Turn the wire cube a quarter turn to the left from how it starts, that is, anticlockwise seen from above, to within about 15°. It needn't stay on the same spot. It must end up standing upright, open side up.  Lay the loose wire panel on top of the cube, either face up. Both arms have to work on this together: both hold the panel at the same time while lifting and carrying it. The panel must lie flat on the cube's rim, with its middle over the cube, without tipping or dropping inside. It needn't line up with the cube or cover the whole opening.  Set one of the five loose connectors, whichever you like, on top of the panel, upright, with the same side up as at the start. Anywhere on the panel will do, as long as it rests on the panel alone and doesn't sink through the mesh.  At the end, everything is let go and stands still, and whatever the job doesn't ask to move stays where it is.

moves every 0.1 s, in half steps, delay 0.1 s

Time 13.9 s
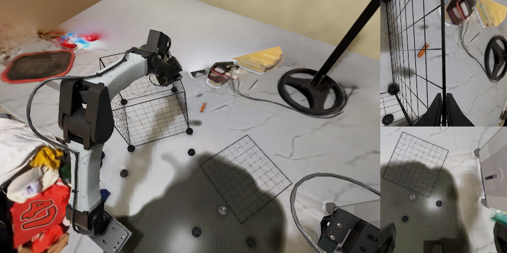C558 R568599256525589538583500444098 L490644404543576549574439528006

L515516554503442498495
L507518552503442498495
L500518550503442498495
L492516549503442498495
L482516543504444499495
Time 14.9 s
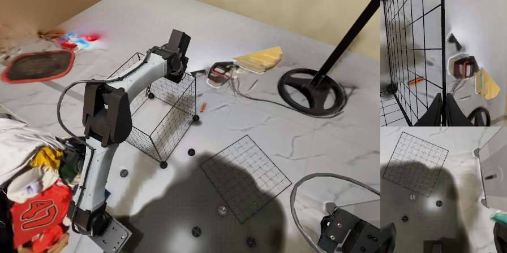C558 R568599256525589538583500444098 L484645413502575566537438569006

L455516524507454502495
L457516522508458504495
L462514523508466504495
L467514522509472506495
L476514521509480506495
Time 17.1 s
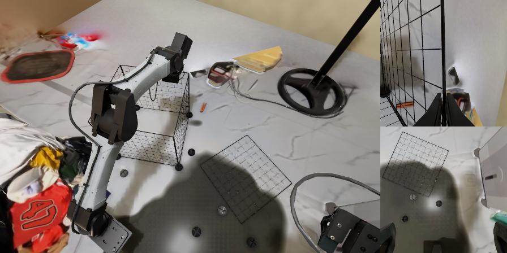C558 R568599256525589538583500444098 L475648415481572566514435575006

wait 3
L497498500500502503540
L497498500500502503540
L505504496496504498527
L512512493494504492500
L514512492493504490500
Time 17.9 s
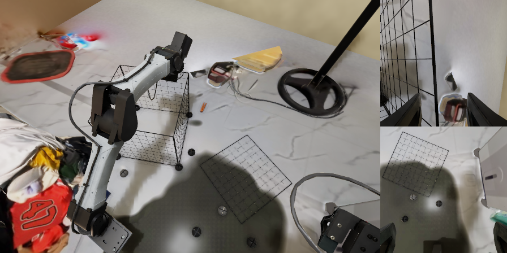C558 R568599256525589538583500444098 L473645416476569568517434573047

L514514492493504490500
L512512493494504492500
L509508496497502492500
L505502496
L502496496
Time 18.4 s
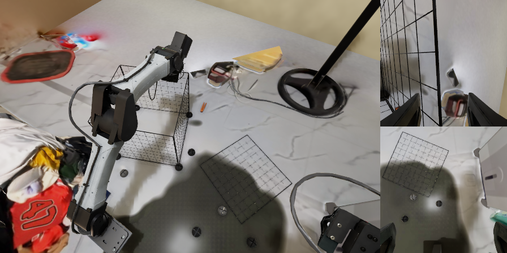C558 R568599256525589538583500444098 L474647415480572567516435574047

L499480496503500498500
L499464498508500497500
L499442496511500494479
L497422492514500495479
L512408479514502495490
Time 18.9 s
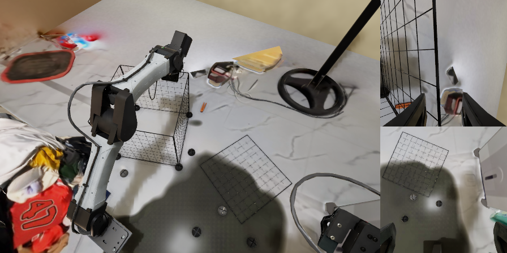C558 R568599256525589538583500444098 L475643415481571568515434573028

L525406466512504496500
R501508504500498500460 L550420443505508504500
R504516509502496499460 L576438425499514508500
R508536521503488500460 L599456415496518511500
R510550530506482501467 L605458413497518512500
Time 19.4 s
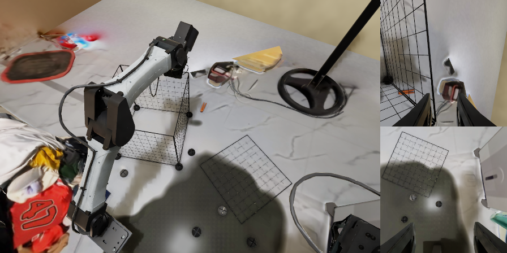C558 R569602257525589538583500445046 L485633404485573567522437574027

R512572543508472501479 L597470412495516514500
R512588553508464501495 L592490413495516516500
R513604558510458503500 L581534412488518521500
R514616565510454503500 L574568412485520524500
R514624565509452506500 L557596410480520527500
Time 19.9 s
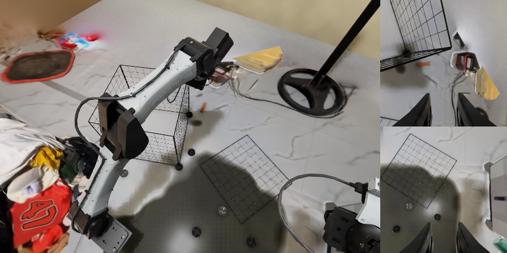C558 R575621269519586548592501462026 L505628384491576564538443573027

R512622566509452506500 L542616403478520531500
R512620566511452504500 L531620404479520528500
R510618567512450503500 L525610406482520526500
R509620566514450505500 L516602408484522522500
R511618564514450505500 L513598410484522519500
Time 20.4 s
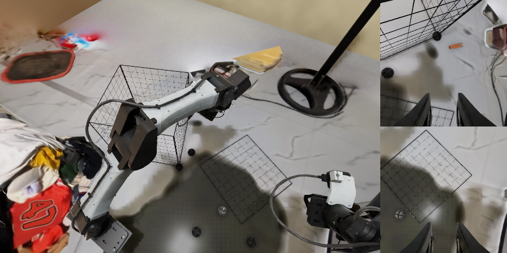C558 R581647283504583556599503489026 L512653365485583553557464573027

R511618564514450505500 L507598410482524519500
R513614568515450504500 L506596411483524518500
R522602576519452498500 L504600412482526519500
R531590584524452495500 L500608410481526522500
R531588584526452495500 L498618411481526522500
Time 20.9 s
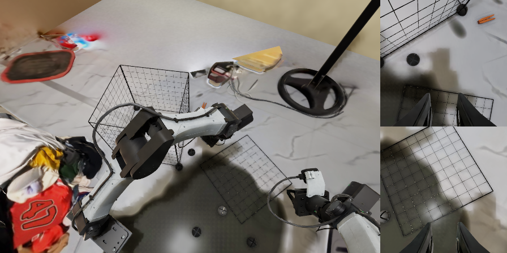C558 R585676295484581556598508516026 L515672349484588546570477568027

R531592584525450496500 L493634408479526526500
R527596582525450496500 L485648406476526528500
R524598579525452496500 L483650408476526528500
R517590570523458498500 L482636419481522524500
R511584562523462498500 L480626430484520522500
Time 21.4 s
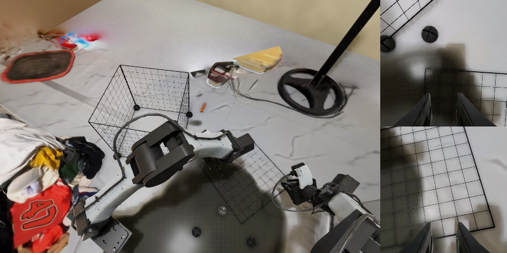C558 R593701308469576557591505542026 L517695334481591538580492559027

R502568546519472498500 L477608450489514518500
R496556535516480498500 L475596466492510516500
R492536523512486499500 L475576476494506512500
R493524520510490500500 L478558481496506511500
R493508518510492500500 L482540486497506510500
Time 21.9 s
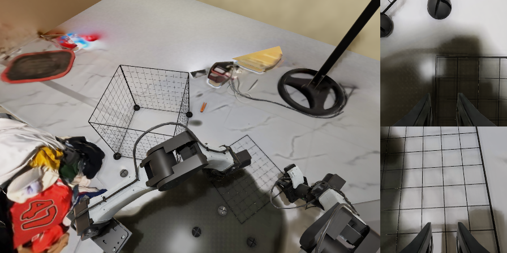C558 R594714312464574557586502551026 L516709329479591534583498556027

R492500516510494503500 L485530486499506508500
R492496516510494503500 L486526488499506508500
R492496516507496502500 L486524488499506508500
R494498515507496502500 L486524488499506508500
R492498513507496502500 L486524488499506508500
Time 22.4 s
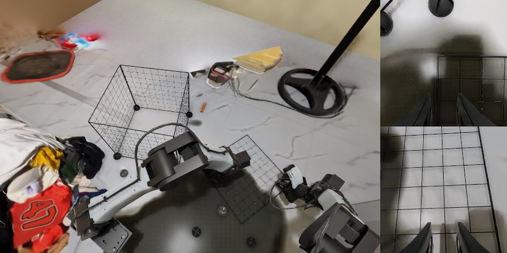C558 R594714313464574557586502552026 L515711329478591534583499556027

R493498510507496502500 L489520488499504506500
R493500508 L491512492
R496500505 L492506496
L488504497
L490502500
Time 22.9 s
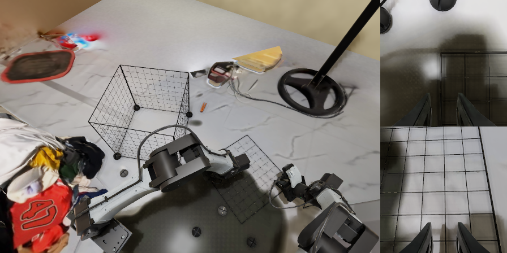C558 R593714314462571559585502553026 L515713327477591534584501554027

L493502500
L500498503
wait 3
R502510499 L502510499
R502522499 L504520495
R500534500 L505534494
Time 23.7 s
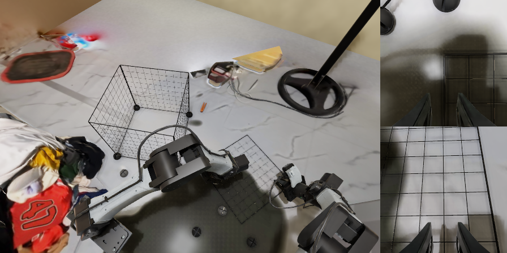C558 R593715315462571559585500553026 L514714327476591534584501554027

R498538497 L507536492
R498536497 L512530496
R499528498 L518520501
R502520499 L525512504502500493500
R500514500 L526508505502500493500
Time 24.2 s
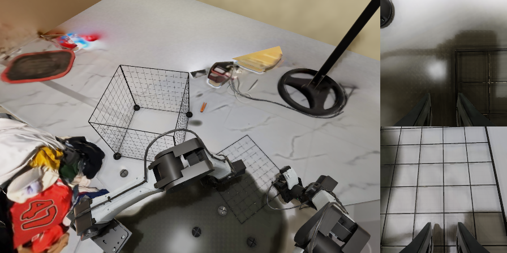C558 R593722314462571559585501553026 L512722325474591533584505553027

R500514500 L525508506502498493500
R500516500 L524508505502498493500
R499520498 L522510506502498493500
R498516497 L520512503501498494500
R498510497 L517506502
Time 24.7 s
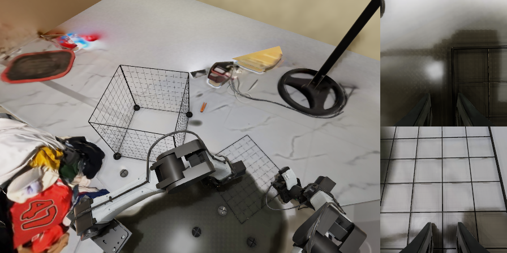C558 R593724315462571559585501553026 L513724325474590534585504553027

R498508497 L517504502501498494500
R498508497 L516504501
R499508496 L516504501
R499508496 L516504501
R498508494 L513504500
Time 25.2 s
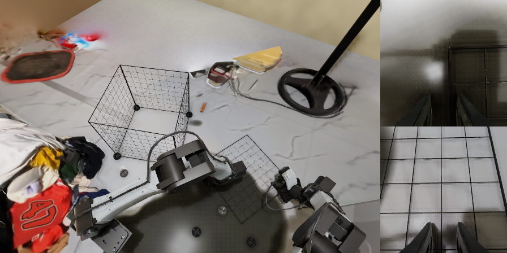C558 R593724315462571560585500553026 L514724326475590535585503553027

R498508494497500500474 L509504498499498496473
R498508494497500500474 L506502498498498497473
R498508494496500501493 L498502494497498500493
R501508494 L499502496
R501508494 L499502496
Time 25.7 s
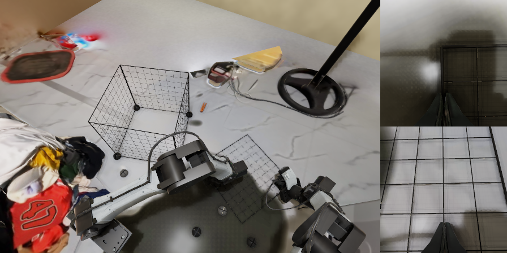C558 R593724315462570560584501554002 L515724327477590536584500554005

R501506494 L499502496
R501506494 L499502496
R501506494
R502506496
R500506497 L498502497
R500506497
R500506497
R500504497
R500504497
R500504497
R500504497
R500504497
R500504497
R500504497
R499496498 L499494498
R498486501 L499488498
R497468500 L499470498
R500450500 L499452498
R500422500 L500424500
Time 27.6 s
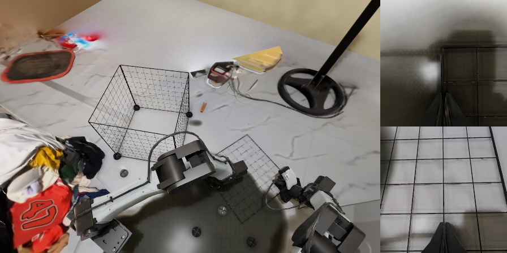C558 R593724315461571559584501554002 L515724326476591535584501554005

R502392503 L505396506
R513354510506504495498 L514364519506504495496
R522324519512506493498 L524342532511508492496
R526296525517508492498 L533316548517510490496
R528282527518512494498 L539302556519514488496
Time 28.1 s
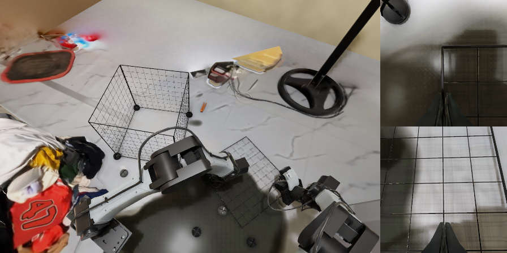C558 R590710310461575553585507552002 L512708322473592528584509553005

R522280523519514496498 L537298560520518490496
R520280520518516497499 L538298561520520490496
R515280516518516497499 L537298562520522490496
R512280513519518498499 L534296562520522490496
R504280509519518498499 L526296558520522490496
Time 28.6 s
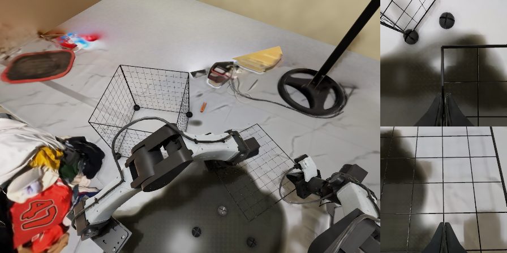C558 R592681310467576556589505546002 L516679328476593528588508547005

R494280509520516500499 L518296557520520490496
R480282507520516500499 L503296550522518489496
R472280509520514497499 L492296549520518487496
R452284509520512497499 L468300544520516487496
R432290513522510499498 L449304538522514489496
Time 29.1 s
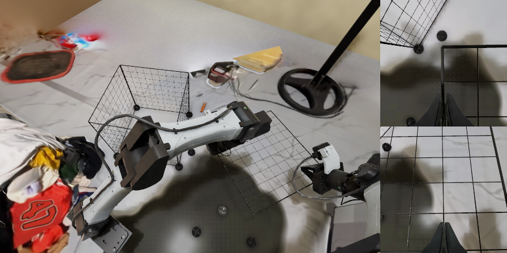C558 R590653307472577558592505538002 L515652332479593530592508539005

R406310521522508499499 L420322540522510489496
R387328523522506499499 L400340537522508489496
R366366531517504502499 L377372543518508491496
R354396539516502505499 L363398548516506495496
R354424549513502508499 L360424557513506498496
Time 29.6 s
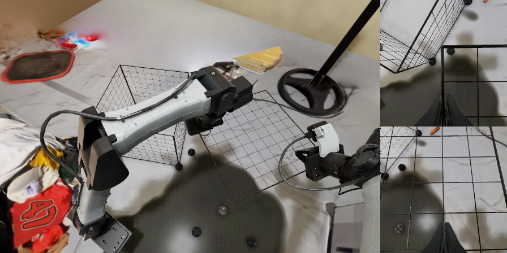C558 R570630313476575561593500536002 L495631339482593533593504538005

R356440548510504507499 L363440561513508498496
R358448551510504507499 L367450563512508496496
R359452549510506507499 L367454563512508496496
R363456551510506507499 L370460563512508496496
R364460549509506506498 L374464562510510497496
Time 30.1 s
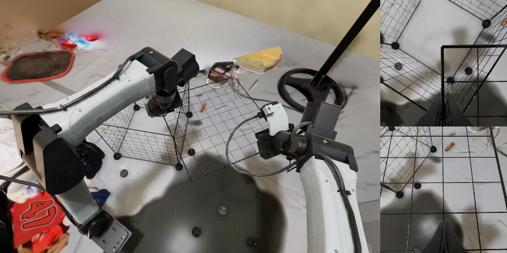C558 R542629327476575562593500537002 L468629353483593533592504538005

R368466551509504506498 L375470564512508499496
R369474556509504508498 L375474564512508499496
R370480563507502510498 L372478563512506499496
R369478569509500508498 L372476566512504499496
R372474569509500508498 L378474567513504500496
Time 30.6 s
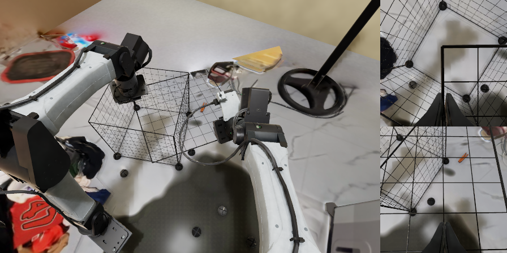C558 R516632340477575562593498536002 L442632366485593533593502537005

R376478565509502508498 L383480571513506500496
R388480561506504508498 L396484568511508502496
R396476555506504508498 L405476567511508502496
R412466549509504508498 L421466562513508500496
R422464546512504509498 L432462556516508501496
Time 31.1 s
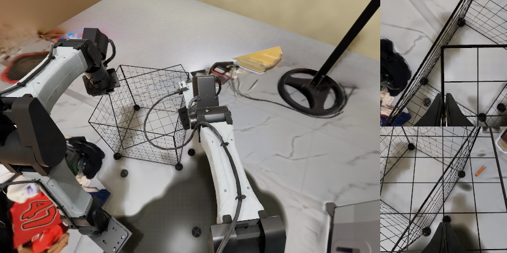C558 R494636353477575562593498537002 L419637378485594532593502538005

R439468536509504508498 L446466545514508502496
R449472528509504508498 L458472537513506500496
R468474517507504510498 L476472528511506502496
R482472509507504510498 L490470520514506502496
R489470506509502508498 L496468515514506502496
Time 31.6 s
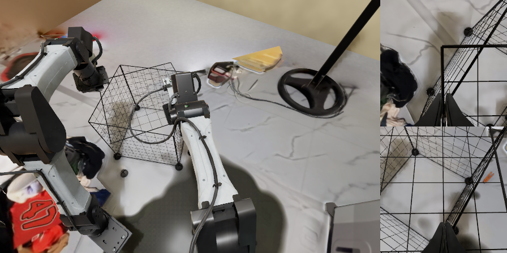C558 R486639357478575562593497536002 L411641383486594532593501537005

R489472506510502510498 L497470512514504502496
R488482501506500511498 L494478505510504503496
R488488497503500510498 L493486498508502504496
R488490494503500510498 L493488498506502505496
R488492497504500512499 L493488498506502505496
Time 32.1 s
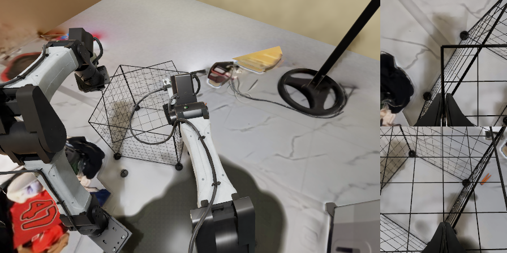C558 R486641359480574564594496535002 L412642385488593536593499536005

R486492495504498512498 L490486497506502505496
R487492492503498510498 L491488494505502504496
R487490492503500510498 L491488494505502504496
R488488491503500510499 L494490495505502504496
R488488491503498510498 L496492491
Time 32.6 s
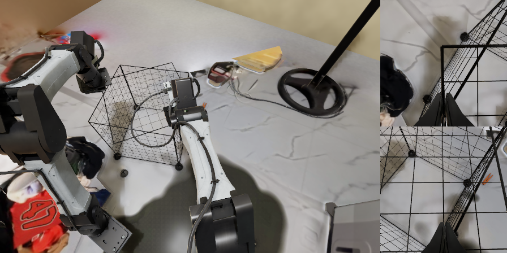C558 R486644359479573565594496535002 L412644386487592537593499536005

R490490490502498509498 L494494489
R489488488500498510498 L493494488
R489488488499498508498 L493494488
R489488488499498508498 L493494488
R489488488500498510498 L493494488
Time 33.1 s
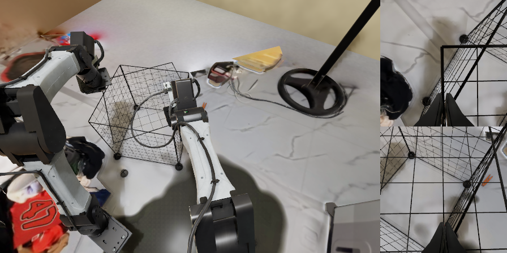C558 R486644359479573565594496535002 L412644386487591539593498536005

R489488488500498510499 L493494488
R489490488499498508498 L496494488
R490490490499498508498 L496494491
R488488491499498508498 L497494492
R490488493499498508498 L496494495
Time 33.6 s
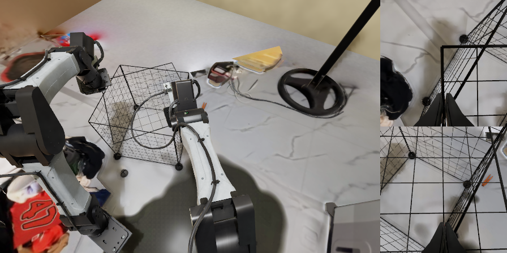C558 R486644359479572566594496535002 L412644386487591539593498535005

R492490496500500507498 L496494498
R492490496499500506498 L496494498
R493490498 L497494500
R493490500 L497494500
R494490499 L497494500
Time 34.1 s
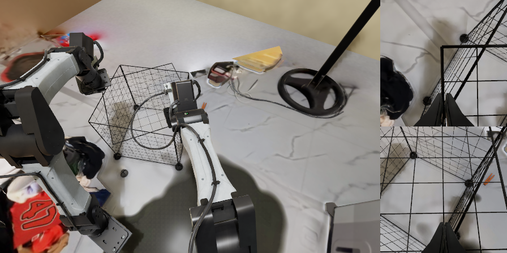C558 R485644358478572565594498534002 L411644385487591539594498535005

R496490501 L498494501
R496490501 L498494501
R497490502 L498494501
R497490502 L498494501
R497490502 L498494501
R497490502 L498494501
R498490504 L498496501
R498490504 L500496503
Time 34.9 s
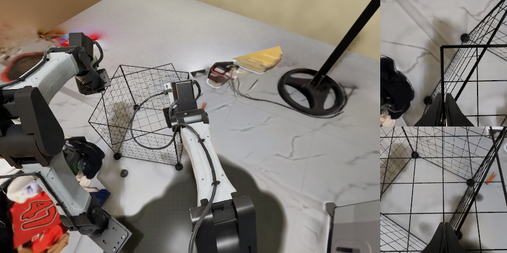C558 R485644358477573564594500534002 L411643385487591539594499535005

R498492504 L500496503
R499492506 L500496503
R499492506 L500496503
R499492506503498500521 L500496503500500500518
R499492506504498499521 L500496503500500500518
R500494503504498499513 L500494507503500500512
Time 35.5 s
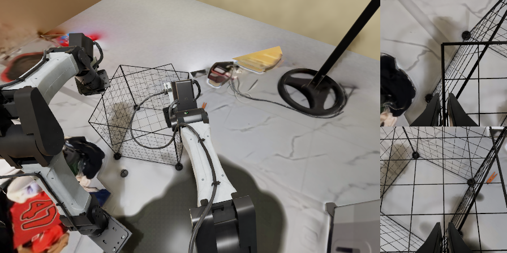C558 R484642358476572565594501534021 L410644383486592537594501534022

R506502501 L501496512
R508504501 L501496512
R509506498 L500496510
R509500498 L500490510506498498500
R509496498 L502486509506498498500
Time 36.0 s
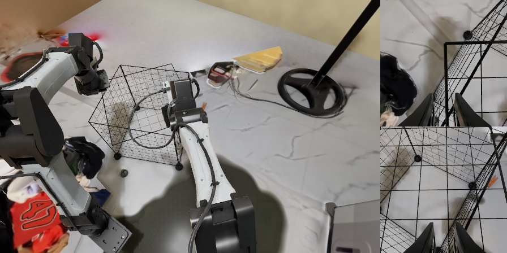C558 R483642358475571566594501535021 L411643384486592537594500534022

R506480498503500498500 L500472507509498498500
R506464498507500500500 L500456507513498500500
R511442494510502500500 L503434500518498501539
R517420490513504500500 L506416495523500500539
R538416467513510500500 L524418472520504500517
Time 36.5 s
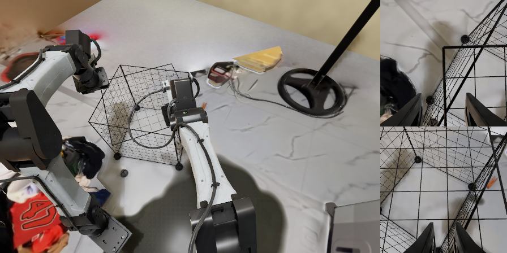C558 R483638358475569567594500535021 L411636384486589543594498534060

R558428447508518501500 L542434449516506501500
R584454425501528502500 L563462418507512500500
R603474417496536501500 L571484399500514500500
R618490407493542500500 L574496389496514501500
R621494404493546500500 L577502382494514502500
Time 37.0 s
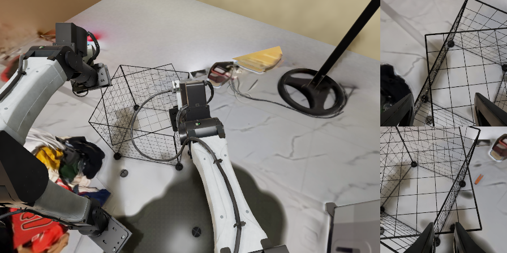C558 R496627343483568571597501523021 L424622370492584554597495523060

R620496400491546502500 L577506380494512502500
R620496400491546502500 L573508380495510504500
R620500397491546502500 L569516383495508504500
R619506393488546501500 L569522386495508506500
R618508391488546501500 L571536392495506506500
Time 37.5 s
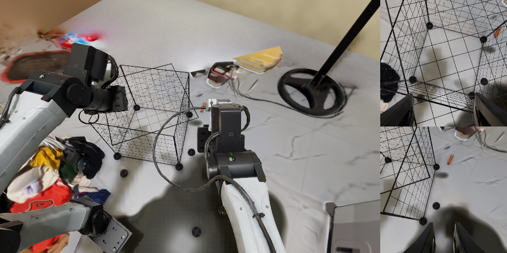C558 R518624322500571571600503496021 L445619345502584555600494505060

R617508392488546501500 L571544399495506506500
R615510391487544500500 L569560406496504508500
R615510391487544500500 L570568413496502508500
R613512390486544501500 L568580421497500510500
R611514389487542502500 L567584430499500508500
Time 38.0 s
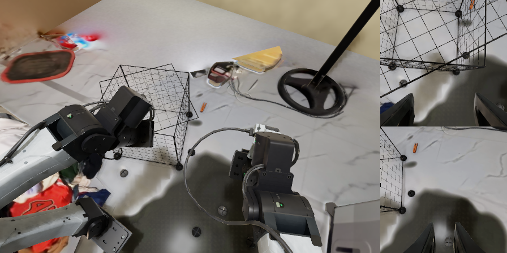C558 R541623301518575563595503469021 L466626323512585552599494487060

R610514390487542502500 L570596440502500509500
R606514388487540502500 L569604446503500510500
R600516390487538502500 L566612451503500510500
R598516391487536502500 L562616456504502512500
R585518401487530502500 L558620461504504512500
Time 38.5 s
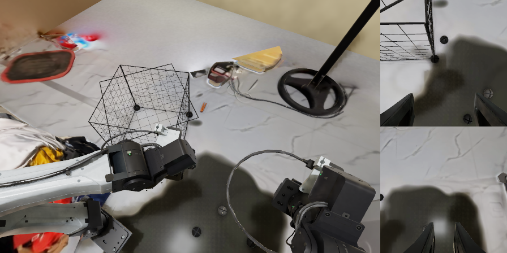C558 R564622279535579551581502441021 L488644310518585550597493476060

R576518408485524504500 L555622464505506514500
R558518424486518505500 L551624464504508515500
R549514438490514503500 L551626464504508515500
R533508458493508500500 L549628466505510516500
R523508470494504502500 L551626464506510515500
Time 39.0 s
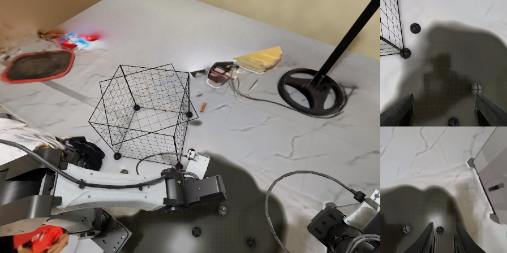C558 R578623264542581540570500428021 L506667300523585547594494465060

R511508482494502502500 L558620467507512512500
R504506489 L570608470508512507500
R502506493 L573606470508512507500
R502506493 L568610471508514507500
R502506493 L556610475508514507500
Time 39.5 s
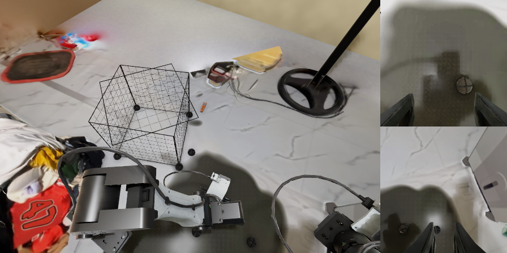C558 R579623262542582539569500428021 L523690291527585545589496455060

R502504493 L543608480507512510500
R502504496 L522596489507508510500
R503502498 L506586495507504510500
L491568502507502510500
L485554504506502508500
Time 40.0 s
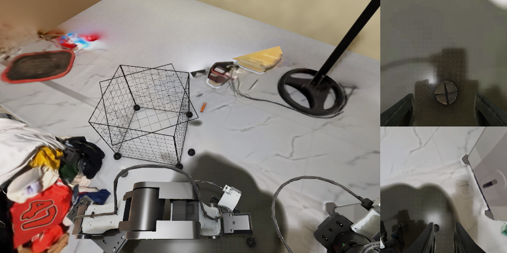C558 R579624262541583538569499428021 L531707288528585544587497450060

L485536506506500508500
L484526505506500508500
L484522505506500508500
L482522506506500508500
L482522506506500508500
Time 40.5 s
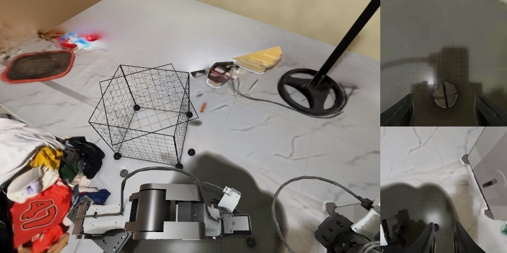C558 R579624262541583538569499428021 L532708288529585544587497450060

L481524504506500508500
L484518505505500506500
L491510504505500504500
L495502504
L497502502
